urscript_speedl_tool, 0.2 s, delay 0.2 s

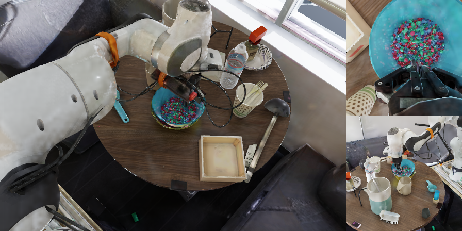R 50 674 387, 0 99 -15, -76 9 64, 7. Camera 733, 1 90 44, 100 -1 0

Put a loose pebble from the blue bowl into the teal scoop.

speedl(in_tool([-0.001, 0.000, -0.002, 0.00, -0.02, -0.01]), a=5)
rq_move(255)
